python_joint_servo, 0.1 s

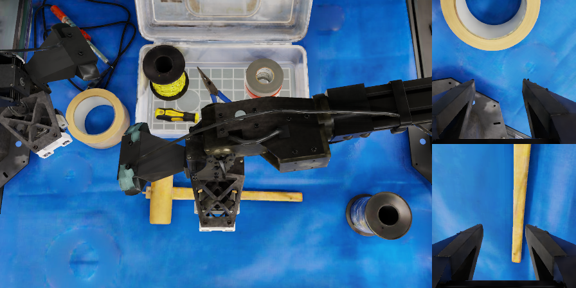R joints 7 25 -16 11 80 5, -96 7 145, -18 0 -98, 98 0 -18, 36. L joints 4 -29 47 0 72 -30, 13 276 143, 0 1 -100, -82 -57 0, 35. Camera -140 11 678, 21 0 -98, 1 -100 0
right.servo_j([0.126, 0.445, -0.284, 0.191, 1.390, 0.086])
right.gripper.move(0.036)
left.servo_j([0.077, -0.498, 0.816, -0.008, 1.263, -0.531])
left.gripper.move(0.035)

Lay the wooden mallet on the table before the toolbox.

right.servo_j([0.129, 0.456, -0.276, 0.188, 1.392, 0.097])
right.gripper.move(0.037)
left.gripper.move(0.036)
